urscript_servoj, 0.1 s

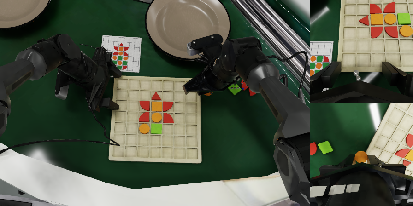R joints 21 117 -81 7 54 -11, 376 -128 46, 7 10 -99, -48 87 5, 24. L joints -15 115 -65 -43 43 -79, 347 100 21, 8 -48 -87, -99 -10 -3, 76. Camera -7 -1 865, 37 0 -93, 12 -99 5
servoj([0.3643, 2.0429, -1.4118, 0.1175, 0.9420, -0.1868]) # right
rq_move(183) # right
servoj([-0.2603, 2.0030, -1.1399, -0.7460, 0.7556, -1.3873]) # left
rq_move(25) # left

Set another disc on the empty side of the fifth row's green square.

servoj([0.4100, 1.9368, -1.2522, 0.1964, 0.7824, -0.2891]) # right
rq_move(221) # right
servoj([-0.2696, 2.0270, -1.1195, -0.7468, 0.7643, -1.3915]) # left
rq_move(24) # left
